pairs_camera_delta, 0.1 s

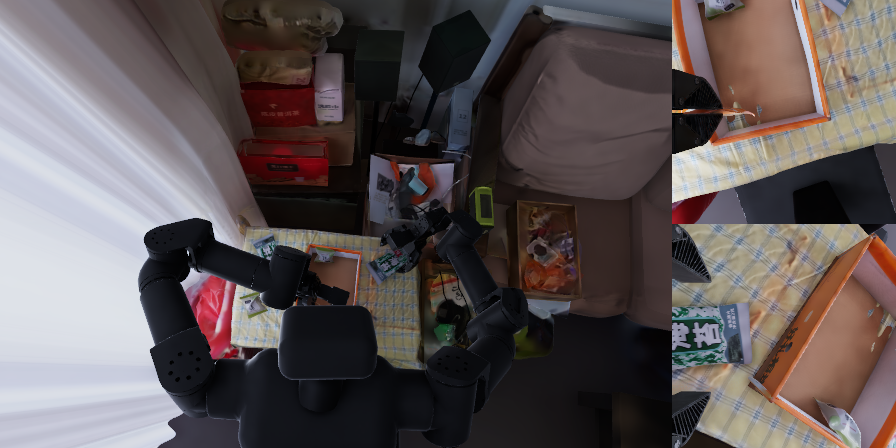R 171 109 1377, -41 52 75, -47 -83 31, 93. L -72 224 1226, 8 41 91, -37 86 -35, 5. Camera 1417, 0 -33 -94

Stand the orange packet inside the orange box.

R: position x=+40 y=-10 z=+25 rotation rx=+6.0 ry=+7.1 rz=-7.1 grip=+1 | L: position x=+3 y=+8 z=+4 rotation rx=-0.2 ry=-8.3 rz=-7.6 grip=-5
